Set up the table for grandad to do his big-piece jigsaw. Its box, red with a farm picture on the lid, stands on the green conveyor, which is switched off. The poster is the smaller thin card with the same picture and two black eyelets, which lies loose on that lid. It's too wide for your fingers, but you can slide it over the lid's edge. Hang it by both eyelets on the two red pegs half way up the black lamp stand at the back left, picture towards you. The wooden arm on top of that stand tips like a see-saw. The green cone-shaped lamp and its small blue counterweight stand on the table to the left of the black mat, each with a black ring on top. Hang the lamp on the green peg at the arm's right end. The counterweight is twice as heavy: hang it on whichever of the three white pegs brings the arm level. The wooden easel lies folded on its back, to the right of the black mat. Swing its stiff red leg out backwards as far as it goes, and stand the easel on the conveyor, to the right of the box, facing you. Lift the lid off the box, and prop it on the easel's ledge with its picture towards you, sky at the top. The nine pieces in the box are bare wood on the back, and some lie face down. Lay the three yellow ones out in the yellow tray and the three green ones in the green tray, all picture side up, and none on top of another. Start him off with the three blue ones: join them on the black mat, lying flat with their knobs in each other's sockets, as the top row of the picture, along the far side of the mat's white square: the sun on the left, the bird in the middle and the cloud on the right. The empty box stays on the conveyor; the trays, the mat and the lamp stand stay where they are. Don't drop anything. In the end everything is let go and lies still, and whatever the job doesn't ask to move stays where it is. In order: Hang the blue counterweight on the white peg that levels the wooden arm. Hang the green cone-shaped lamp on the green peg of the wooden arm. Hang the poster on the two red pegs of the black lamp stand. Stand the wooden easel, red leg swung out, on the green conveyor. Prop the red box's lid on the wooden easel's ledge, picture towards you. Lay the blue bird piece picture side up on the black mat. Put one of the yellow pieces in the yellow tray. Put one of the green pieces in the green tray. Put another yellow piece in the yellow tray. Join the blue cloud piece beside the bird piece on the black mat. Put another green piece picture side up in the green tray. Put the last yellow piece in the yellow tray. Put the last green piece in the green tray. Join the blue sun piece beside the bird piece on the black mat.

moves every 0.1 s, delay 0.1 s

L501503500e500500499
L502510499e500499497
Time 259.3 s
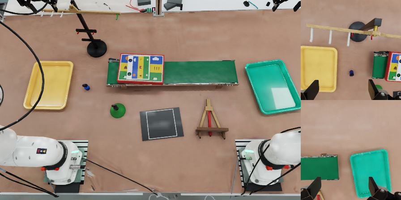C571 R643660408498600496600501495089e641595292 L383650404503600498600497503089e379593288

L505522497500499500500e501498493
L509537494501498500500e501496488
L513551489501497500500e502494482
L516562480501496500500e502492476
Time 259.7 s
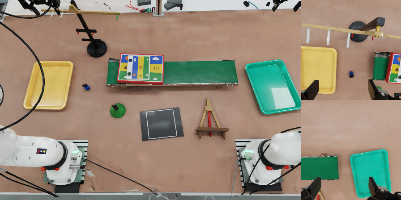C571 R643660408498600496600501495089e641595292 L384659405503600498600497504089e379593288

L517569469501495500500e502490469
L517573458502495500500e501489462
L516575447502495501500e501488457
L514576438503495501500e500488454
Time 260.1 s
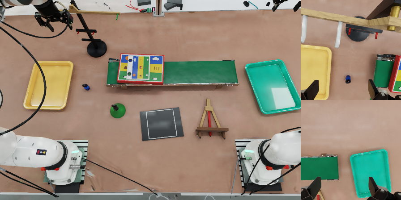C571 R643660408498600496600501495089e641595292 L389679400502600497600498508089e380592285

L511575432503495501500e499489453
L508572427503495501500e499490453
L505566426503495501500e498492455
L503558427503495501500e498493457
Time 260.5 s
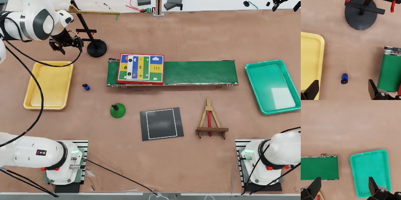C571 R643660408498600496600501495089e641595292 L392707382501600498599499514089e380590277

L501549432503496501500e498494459
L500538439503497501500e498495463
L500526450504497501500e498496467
L500514464504498500500e498497471
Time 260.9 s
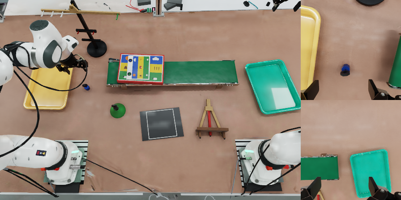C571 R643660408498600496600501495089e641595292 L392723364500600498599500517089e380589271

L501503478503499500500e498498476
L502496488
L503492494
L503492496
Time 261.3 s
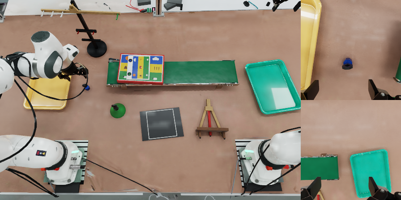C571 R643660408498600496600501495089e641595292 L392726360500600499598500517089e380588267

L503493496
L503494495
L502496495
L502498497
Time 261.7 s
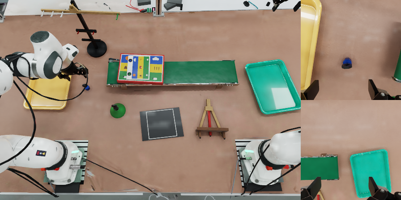C571 R643660408498600496600501495089e641595292 L392724359500600500598500518089e379588265

hold
hold
L500501501
L501502502
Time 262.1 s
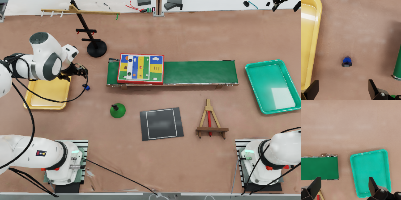C571 R643660408498600496600501495089e641595292 L392724359500600501598500518089e379588264

L501502502
L501502502
L500502501
L501502501
L500502501
L500502501
L500502501
L500502501
L500501501
L500501502
L500501502
L500500502
L500500502
L500499502
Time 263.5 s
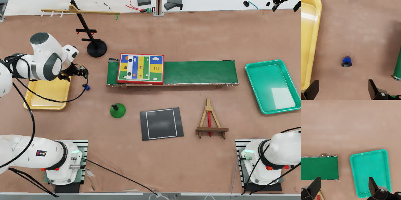C571 R643660408498600496600501495089e641595292 L392724359500600501598500518089e379588264

hold
hold
hold
L500515500500498500465
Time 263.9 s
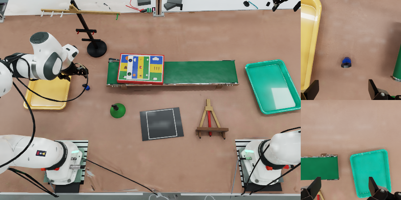C571 R643660408498600496600501495089e641595292 L393724359500600501598500518089e379588266

L500530500500497500465
L500543500500495500465
L500540498499495500480
L500539497499496501495
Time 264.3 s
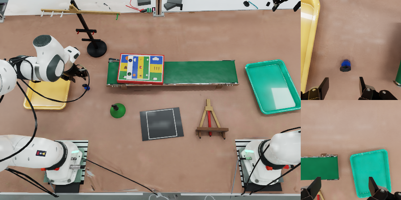C571 R643660408498600496600501495089e641595292 L393732360500600501598499521054e380589272

L500533498
L501527499
L500523499
L500518498
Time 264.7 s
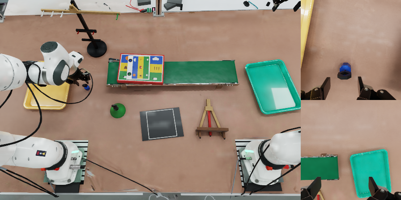C571 R643660408498600496600501495089e641595292 L393741360500600500597500523054e381591280

L500515499
L500512499
L500510499501499501500
L500506499
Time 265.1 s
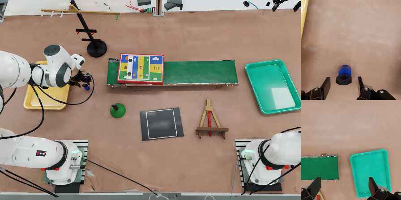C571 R643660408498600496600501495089e641595292 L393746360500600500597500523054e382592285

L500506499
L500507499
L501507499
L501506499
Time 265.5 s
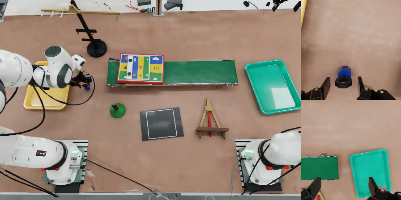C571 R643660408498600496600501495089e641595292 L393748360500600500597500524054e382593287

L501503499
hold
hold
hold
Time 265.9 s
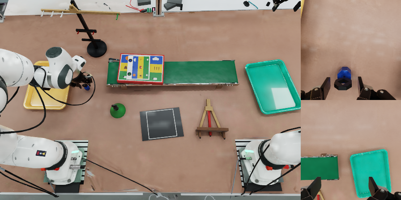C571 R643660408498600496600501495089e641595292 L393749360500600500597500524054e382593288

L500499499501501501460
L499499499500501501460
L498500499500501501460
L498500498500500500462
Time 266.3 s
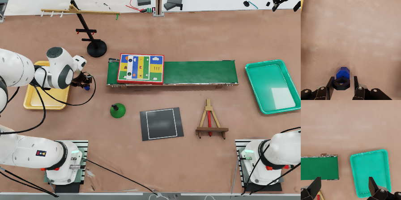C571 R643660408498600496600501495089e641595292 L393749360500600501597500524032e382593288

L498500498500500500469
L498500498500500500469
L498500498500500500469
L498500498
L498500498
L498500498
L498500498
L498500498
L498500498
L498500498
L498500498
L498500498
L498500498
L498500498
L498500498
L498477499
L497455499
L493436508500502500490
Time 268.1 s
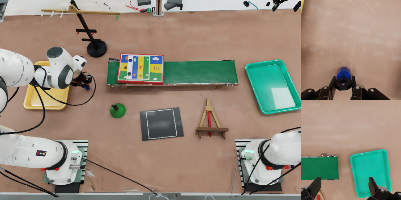C571 R643660408498600496600501495089e641595292 L393748360500600501597500524032e382592285

L491421518500505500490
L486418531501508500490
L482423539501510499490
L479430543500511499490
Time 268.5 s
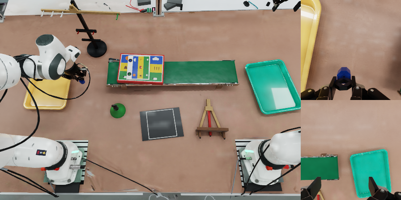C571 R643660408498600496600501495089e641595292 L389727366500600502598500520032e380589275

L478436545499511500490
L479439547498511500490
L481439548498512500490
L482440549498512500490
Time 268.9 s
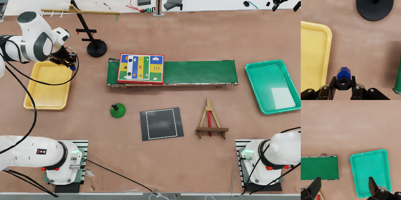C571 R643660408498600496600501495089e641595292 L382709379500600503599500511032e378589272

L482442551498512500490
L482444552497512499490
L482445554497512499490
L483446556497512499490
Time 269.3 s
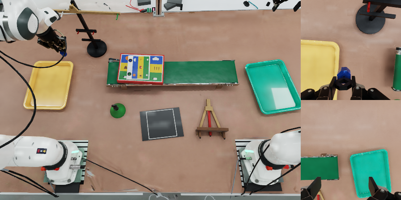C571 R643660408498600496600501495089e641595292 L376694390499600503600500502032e378589275

L485446557497512499490
L493449561497510499490
L501452566497507499490
L506468551497505499490
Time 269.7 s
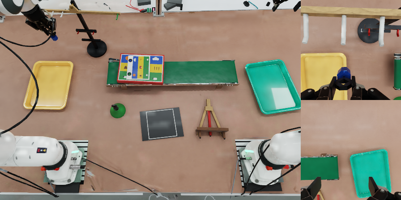C571 R643660408498600496600501495089e641595292 L370676406499600503600501494032e377592285

L508483535497504499490
L508494519497504499490
L509497509498504498490
L509495504498504498490
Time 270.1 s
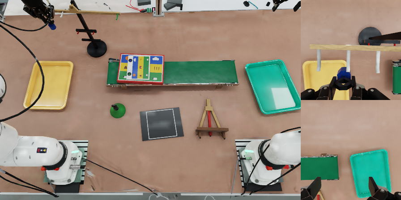C571 R643660408498600496600501495089e641595292 L370674414499600502600501494032e377595294

L509492502498504498490
L509493502499503498490
L508496503
L507500503
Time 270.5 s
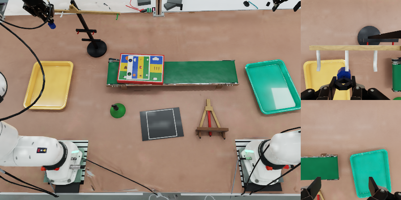C571 R643660408498600496600501495089e641595292 L371671414499600501600501491032e377596295

L505503502
L502503501
hold
hold
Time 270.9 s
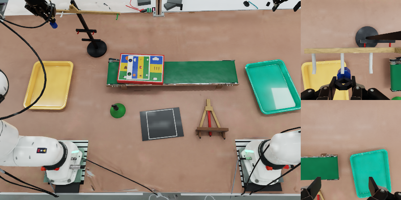C571 R643660408498600496600501495089e641595292 L372672415500600501600500490032e377596296

hold
hold
L501499499
L501499499
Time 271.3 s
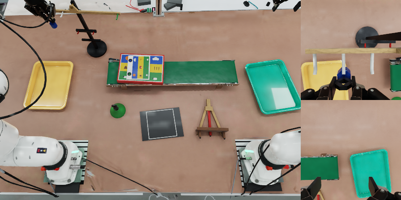C571 R643660408498600496600501495089e641595292 L372672415501600501600500490032e377596296

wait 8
L500499501
L500498504
L500498505
L500499507
L500500508
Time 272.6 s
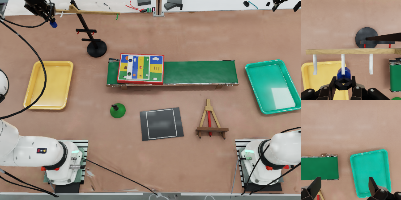C571 R643660408498600496600501495089e641595292 L372671416501600502600500490032e377596296

L500502509
L501503510
L501504509
L501505508
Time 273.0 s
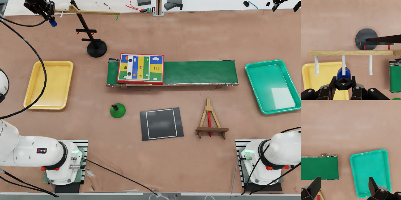C571 R643660408498600496600501495089e641595292 L372671417500600502600500490032e377597296

L501505507
L501505506
L500504506
L500503504
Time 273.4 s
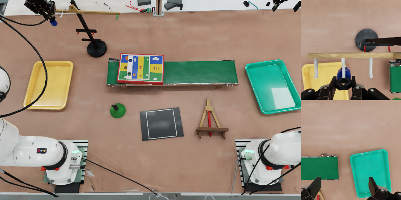C571 R643660408498600496600501495089e641595292 L372672418501600501600500490032e377598298

L500501503
hold
hold
L500498498
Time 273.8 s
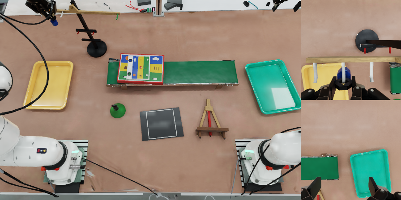C571 R643660408498600496600501495089e641595292 L372672419500600501600500490032e377598300

L500499498
L500500498
L500500498
L500500498
L500500498
L500500498
L500500498
L500500498
L500500498
L500500498
L500500498
L500500498
L500500498
L500499498
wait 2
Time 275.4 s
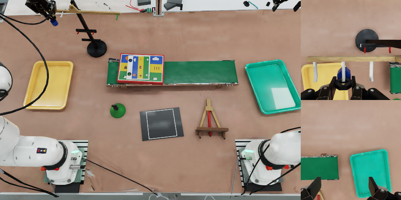C571 R643660408498600496600501495089e641595292 L372672419501600501600500490032e377598299

hold
L500501502
L500502504
L500502505
L500502507
L500503508
L500503510
L501503512
L501504515
L501504519
L502505522
L502505522
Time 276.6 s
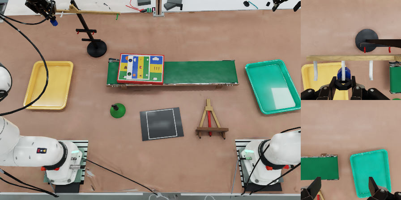C571 R643660408498600496600501495089e641595292 L372672419501600501600500491032e377598300

L501505519
L502510516
L502514513
L504516512
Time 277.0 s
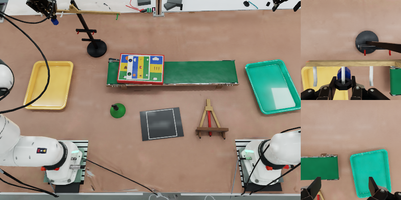C571 R643660408498600496600501495089e641595292 L372673421500600501600500491032e377599301

L505517512
L505517512
L504514511
L504513510
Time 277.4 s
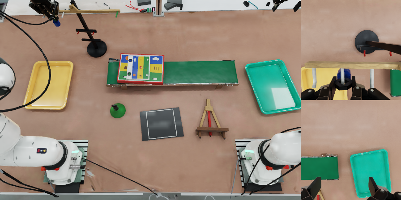C571 R643660408498600496600501495089e641595292 L374676421501600500600499491031e377600302

L504513510
L505513510
L506513510
L505511510
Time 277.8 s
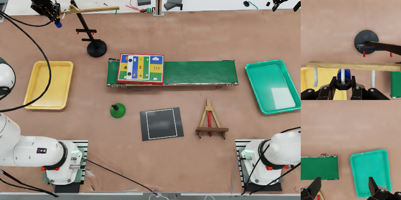C571 R643660408498600496600501495089e641595292 L374678421501600500600499491031e378600302

L504509510
L503507510
L502506511
L502506511
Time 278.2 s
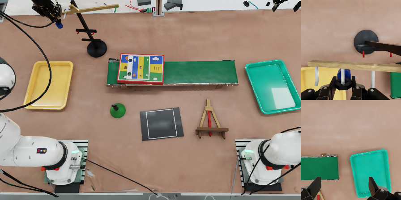C571 R643660408498600496600501495089e641595292 L375679421501600500600499491031e378600303

L502506511
L502505509
L501504507
L500501506
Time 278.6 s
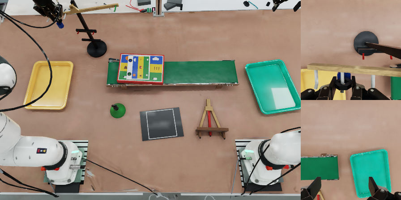C571 R643660408498600496600501495089e641595292 L375681422501600501600499490032e378601303

L499499504
L499498503
hold
hold
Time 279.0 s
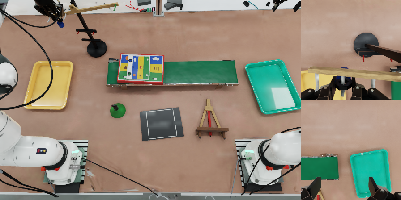C571 R643660408498600496600501495089e641595292 L375681424501600501600500490031e378601304

L499499498
L499500497
L499500497
L499500497
L500500497
L500500497
L500500498
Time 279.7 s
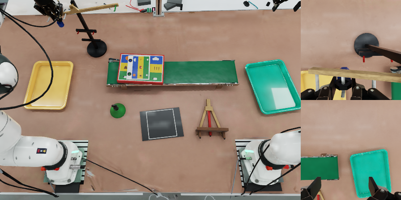C571 R643660408498600496600501495089e641595292 L375681424500600501600500491031e378601305

hold
hold
hold
L500499499500500500518
L500499499500500500518
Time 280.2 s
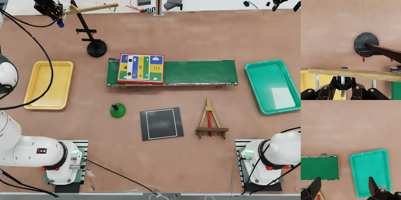C571 R643660408498600496600501495089e641595292 L375681424500600501600500491031e378601305

L500499499500500500518
L500499499500500500513
hold
hold
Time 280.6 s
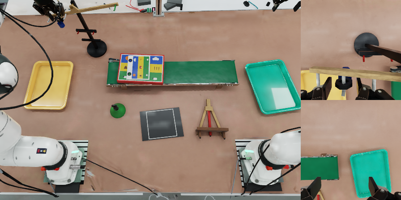C571 R643660408498600496600501495089e641595292 L375681424500600501600500491049e378601304

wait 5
L500479493
L500458488
L500448469
L500446453
L499452440
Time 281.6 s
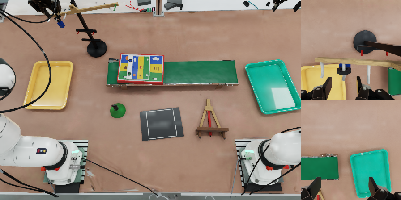C571 R643660408498600496600501495089e641595292 L375671420501600500600499490049e378599300

L499459431
L498477447
L498491465
L498503483
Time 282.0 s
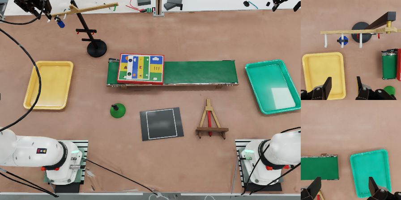C571 R643660408498600496600501495089e641595292 L376656402502600501600498491049e377592285

L498509495
L498510501
L498508503
L498505505
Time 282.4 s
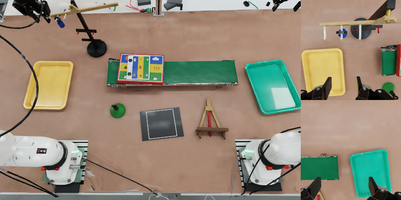C571 R643660408498600496600501495089e641595292 L376657400502600500600498491049e377591281

L498502505
L498500504
L497500503
L497500502
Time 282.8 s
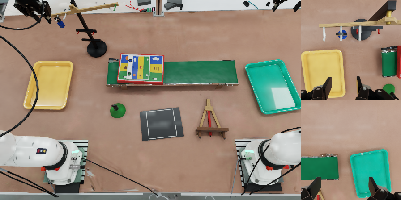C571 R643660408498600496600501495089e641595292 L376658401502600501600499491049e377591281

L498500501
hold
hold
L503502500e501500500
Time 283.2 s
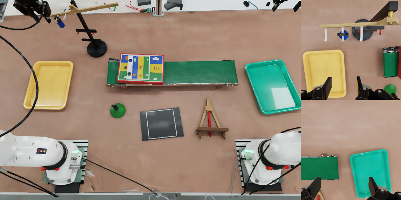C571 R643660408498600496600501495089e641595292 L375658401501600501600500491049e377591281

L512508498500499502500e502499497
L526517494501498503500e504498492
L542528487502497504500e506496485
L557538478503496505500e507495477
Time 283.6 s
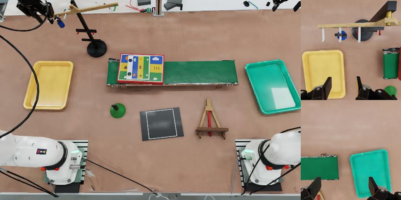C571 R643660408498600496600501495089e641595292 L381662401498600502600502493049e379591281

L568545465504496506500e506493467
L575550451506496506500e503492458
L578554437508496505500e498491452
L577557425509497503500e491492448
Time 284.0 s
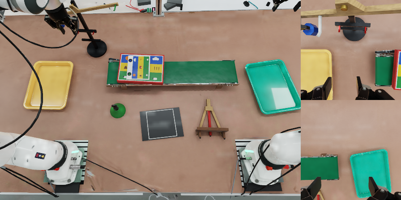C571 R643660408498600496600501495089e641595292 L405678393491599506600509498049e381590276

L572560413510497501500e484493447
L564561404510498499500e478495448
L555560398510499497500e472497451
L545557395509501495500e468499455
